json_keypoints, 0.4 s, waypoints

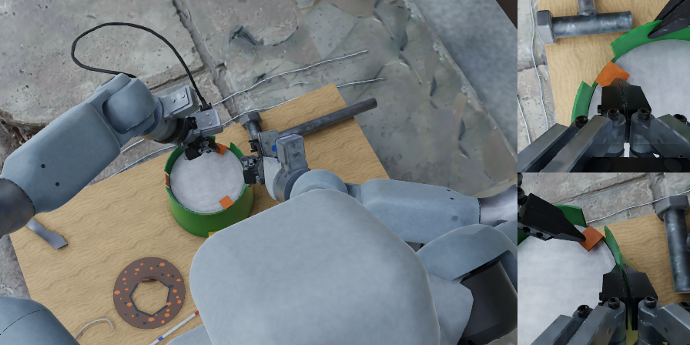R 437 -119 282, 67 17 -72, -3 -97 -26, 3. L 477 -80 283, -8 -46 -88, -98 18 0, 0. Camera -29 67 1481, 33 -16 -93, -43 -90 0
{"right": {"points": [356.0, -138.9, 368.6, 437.2, -107.6, 285.1, 436.4, -130.0, 279.2]}, "left": {"points": [487.4, -24.8, 389.1, 467.5, -78.2, 283.0, 487.2, -81.7, 283.0]}}

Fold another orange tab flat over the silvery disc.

{"right": {"points": [356.1, -139.0, 368.5, 437.3, -109.3, 284.7, 436.6, -128.6, 279.6]}, "left": {"points": [487.1, -25.1, 391.1, 466.9, -77.7, 284.7, 486.6, -81.2, 284.5]}}
